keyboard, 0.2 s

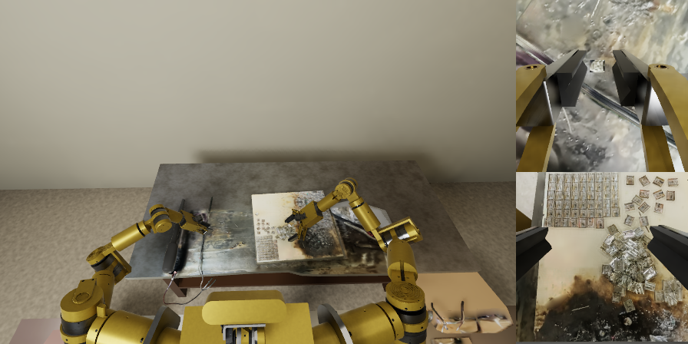R 154 1126 581, -53 85 -5, -9 0 100, 89. L -258 1227 651, 43 87 25, 52 -1 -85, 26. Camera 1255, 1 76 65, 100 -1 0

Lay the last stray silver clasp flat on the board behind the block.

R> z2 L> d1 f4 w1
